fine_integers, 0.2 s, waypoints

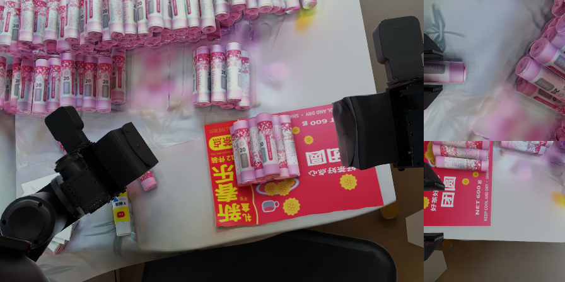R 328 -236 130, 22 24 -95, 19 -96 -20, 50. L 301 209 24, 39 9 -92, 52 -85 14, 35. Camera 141 -197 852, 22 28 -94, 6 -96 -27
32752,-23648,12992,-28830,-2491,-3517,5030,30090,20882,2376,29271,8640,6301,3473

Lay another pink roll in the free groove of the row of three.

32746,-23665,12971,-28825,-2481,-3498,4966,30149,20822,2271,29273,8658,6302,1426
